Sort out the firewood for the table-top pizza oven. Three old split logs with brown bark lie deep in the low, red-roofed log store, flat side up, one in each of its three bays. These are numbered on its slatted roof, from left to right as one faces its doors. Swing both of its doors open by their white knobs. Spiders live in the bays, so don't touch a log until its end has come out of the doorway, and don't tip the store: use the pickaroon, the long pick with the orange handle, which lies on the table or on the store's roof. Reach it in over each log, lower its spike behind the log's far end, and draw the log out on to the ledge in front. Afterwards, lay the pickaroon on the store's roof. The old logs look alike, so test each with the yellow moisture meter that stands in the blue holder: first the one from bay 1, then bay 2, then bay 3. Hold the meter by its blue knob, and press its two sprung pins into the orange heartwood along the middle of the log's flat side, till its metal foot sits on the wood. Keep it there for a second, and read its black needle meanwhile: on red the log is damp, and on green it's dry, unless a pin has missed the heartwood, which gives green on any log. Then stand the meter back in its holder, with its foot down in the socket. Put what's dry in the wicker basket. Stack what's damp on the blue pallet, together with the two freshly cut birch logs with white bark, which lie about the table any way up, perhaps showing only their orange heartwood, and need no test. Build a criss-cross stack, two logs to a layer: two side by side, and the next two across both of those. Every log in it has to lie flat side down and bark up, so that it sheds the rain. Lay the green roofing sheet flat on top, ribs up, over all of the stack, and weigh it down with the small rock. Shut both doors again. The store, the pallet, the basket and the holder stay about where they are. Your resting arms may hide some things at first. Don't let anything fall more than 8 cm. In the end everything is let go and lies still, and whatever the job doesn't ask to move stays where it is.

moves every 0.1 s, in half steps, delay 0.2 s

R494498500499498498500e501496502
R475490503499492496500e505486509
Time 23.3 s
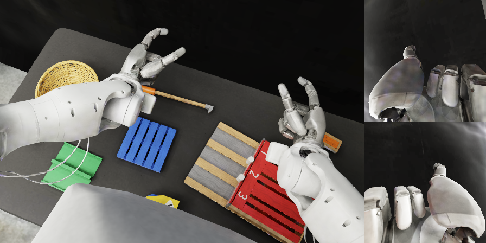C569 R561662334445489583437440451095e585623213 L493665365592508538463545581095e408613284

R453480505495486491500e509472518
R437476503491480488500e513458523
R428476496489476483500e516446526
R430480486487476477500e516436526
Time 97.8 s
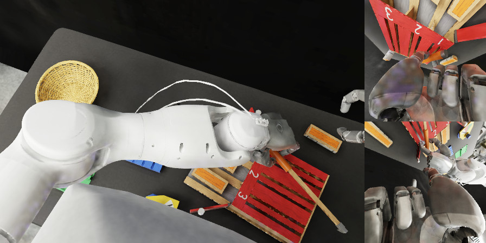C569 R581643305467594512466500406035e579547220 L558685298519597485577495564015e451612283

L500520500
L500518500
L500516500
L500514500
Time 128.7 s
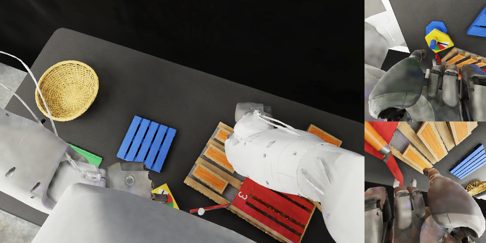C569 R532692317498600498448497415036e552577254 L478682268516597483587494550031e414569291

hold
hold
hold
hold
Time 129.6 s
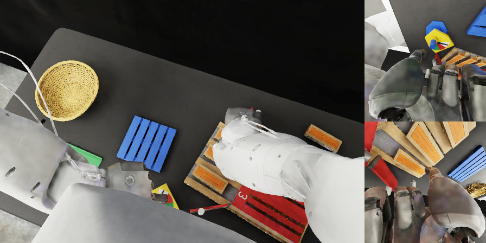C569 R531696316498600497448497415047e550581255 L478682268516597483587494550031e414569291

R500520500
R500518500
R499516498
R499514498
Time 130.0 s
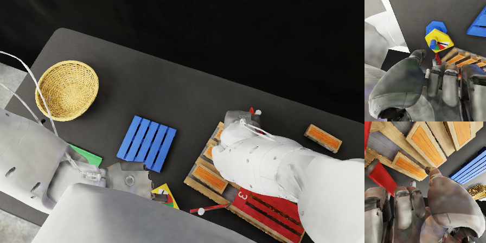C569 R531700316498600497447497415047e549585255 L478682268516597483587494550031e414569291

R500514500e507518497
R498512501e509518496
R502510499
R502506499
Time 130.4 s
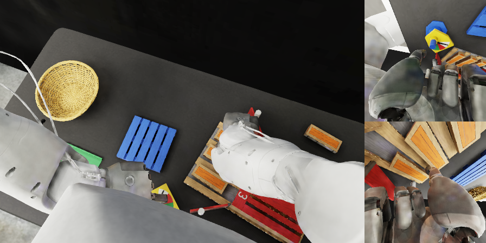C569 R530703316498600498448497415047e550588255 L478682268516597483587494550031e414569291

hold
R499500498498500501469
R499500498498500501469
R500500500500500500486
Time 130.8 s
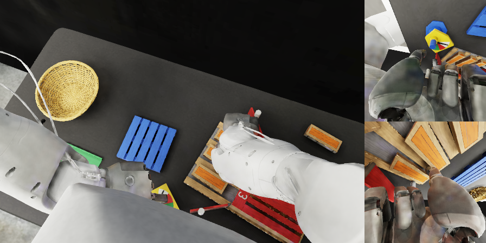C569 R530704316498600497448497415041e550589255 L478682268516597483587494550031e414569291

R500500500500500500487
R500500500500500500487
R500486500
R500472500
R503458501
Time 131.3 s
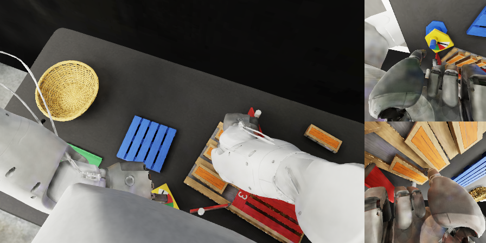C569 R530703316498600497448496415035e551587255 L478682268516597483587494550031e414569291

R503452501
R501462502
R501474502
R500486500
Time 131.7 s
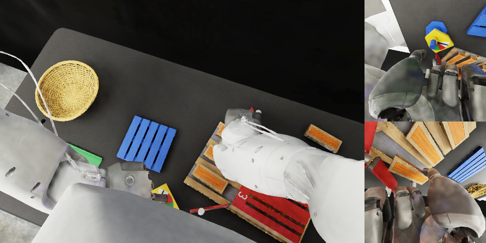C569 R530695316498600497448496415035e552582254 L478682268516597483587494550031e414569291

R502496499
hold
hold
hold
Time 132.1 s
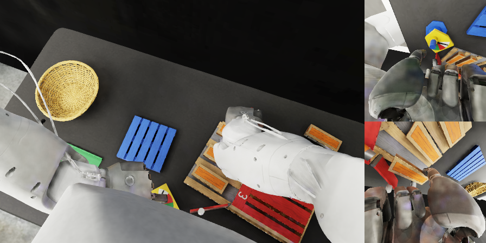C569 R530693316498600497448496415035e553579253 L478682268516597483587494550031e413569291

R497486499503502507490 L505494507494496496523
R493474498506502517490 L510486515488494490523
R490462497511502524490 L516476526479490484511
R491454493513504529490 L518472531476488481500
R491450493514504531490 L519472533476488481500
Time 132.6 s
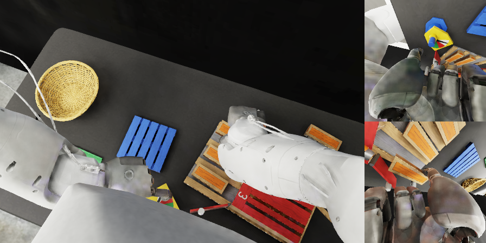C569 R529688315487599502447494415035e558576251 L480680271523594474584494554053e410569290

R490448495514504531490 L519472533476488481500
R490450495514504531490e542482471 L519470533475488480500
R491450493514504531490e542486469 L518472531473486480500
R489450494514502531490 L517474532474486482500
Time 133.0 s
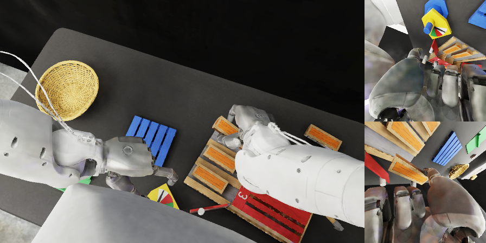C569 R526677314464592512447491416035e569573244 L485673279539583460578493563054e403572288

R489450494514502531490 L517474532476488481500
R491450493514504531490 L518474531476488481500
R492452495514504531490 L518474530474488482500
R489452494512504532490 L516474530474488482500e477538490
